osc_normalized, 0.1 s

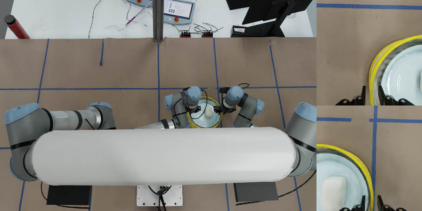R 396 -394 68, 1 1 -100, -1 -100 -1, 28. L 399 -184 69, 0 0 -100, -1 -100 0, 28. Camera -154 17 1636, 36 -1 -93, -2 -100 0

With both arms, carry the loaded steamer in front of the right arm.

[0.000, -0.002, 0.056, -0.002, 0.003, -0.001, 0.33, 0.001, 0.005, 0.059, 0.000, 0.000, 0.000, 0.33]
